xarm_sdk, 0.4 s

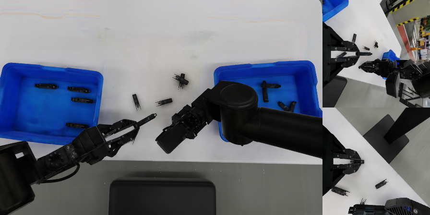R 331 -36 18, -24 25 -94, 72 70 0, 13. L 347 89 116, 40 -68 -61, -86 -51 0, 13. Camera 300 8 851, 14 0 -99, 2 -100 0
right.set_servo_cartesian([331.2, -36.1, 18.5, 179.9, -20.1, 134.3])
right.set_gripper_position(108)
left.set_servo_cartesian([346.9, 89.3, 115.5, 179.8, -52.1, -59.1])
left.set_gripper_position(109)

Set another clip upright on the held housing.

right.set_servo_cartesian([332.6, -38.2, 36.6, 179.9, -20.1, 134.2])
right.set_gripper_position(0)
left.set_servo_cartesian([346.9, 89.2, 115.6, 179.9, -52.2, -59.1])
left.set_gripper_position(0)
